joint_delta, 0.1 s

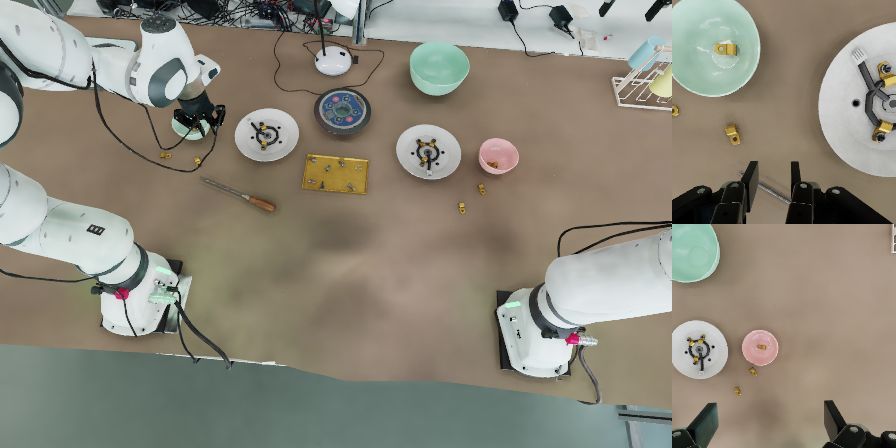R joints 5 -3 -7 -90 0 85 1, 521 -539 510, -2 0 -100, -3 -100 0, 88. L joints -8 -5 -10 -150 -1 144 -30, 414 405 147, 0 0 -100, 24 -97 0, 30. Camera -230 -12 1044, 40 3 -92, 9 -100 1

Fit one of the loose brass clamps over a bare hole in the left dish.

L521529516469517557488499
